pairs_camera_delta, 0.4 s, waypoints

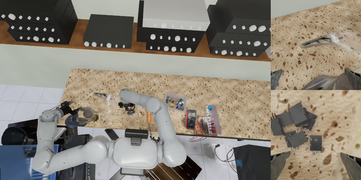R -78 159 1375, -2 47 88, -100 7 -6, 70. L -479 126 1222, 44 -29 85, 83 49 -26, 83. Camera 1324, 2 -47 -88

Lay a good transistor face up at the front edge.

R: position x=-1 y=+6 z=+8 rotation rx=-0.4 ry=-0.2 rz=+0.3 grip=-30
